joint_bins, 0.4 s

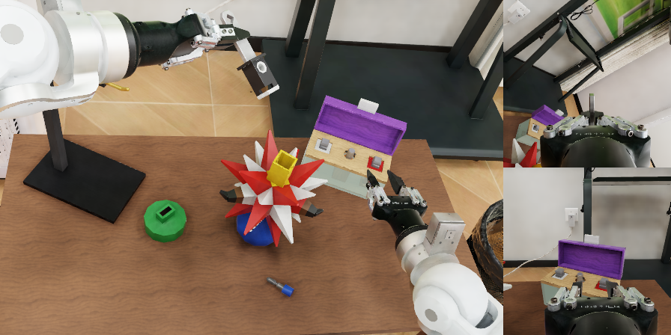R joints -75 57 5 109 34 -9 33, 535 -233 390, 96 -4 -29, -4 -100 0, 37. L joints 12 -25 22 -106 -136 34 -6, 548 66 683, 47 -85 -26, -33 -44 84, 7. Camera 3 199 1130, 58 -21 -79, -13 -98 16

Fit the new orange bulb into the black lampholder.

139 136 121 114 123 131 125 90 128 128 128 128 128 128 128 0
